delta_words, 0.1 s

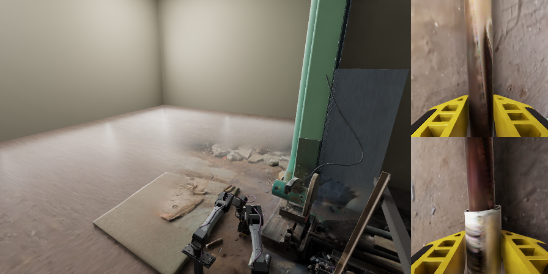R 290 1237 1369, -9 90 42, 89 26 -37, 35. L 342 1236 1509, 42 88 20, 88 -34 -34, 25. Camera 1262, 0 31 95, 100 0 0

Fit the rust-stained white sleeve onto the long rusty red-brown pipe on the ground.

R up 1 away 3 tipaway 1 close 14 L close 14
